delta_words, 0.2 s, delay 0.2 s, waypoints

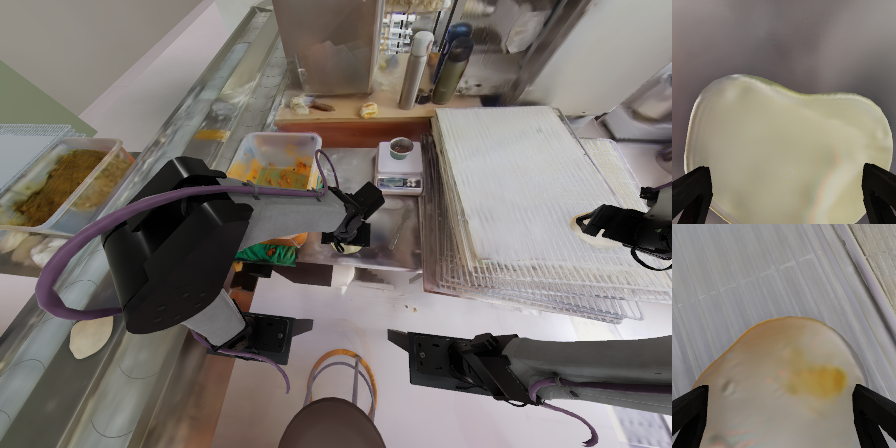R 602 443 187, 27 82 51, 88 1 -47, 81. L -4 542 219, 2 98 19, 99 0 -10, 82. Camera 516, -6 90 44, 100 7 0

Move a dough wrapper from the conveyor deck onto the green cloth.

R left 30 up 30 near 10 cw 1 open 8 L left 10 up 60 tipaway 0 open 8
